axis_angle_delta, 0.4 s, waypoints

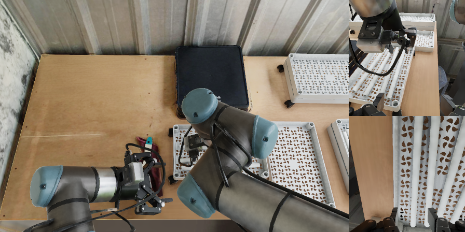R 374 -143 100, -9 -41 -91, 99 1 -11, 50. L 302 50 153, 16 -75 -65, -99 -17 -5, 88. Camera 120 52 878, 46 -3 -89, -3 -100 2

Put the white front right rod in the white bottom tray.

right position: 0.0 0.0 2.1; rotation: 0.81 -0.14 -0.57 0.8; gripper: 8.7
left position: 0.0 0.5 0.9; rotation: 0.99 -0.09 0.11 0.8
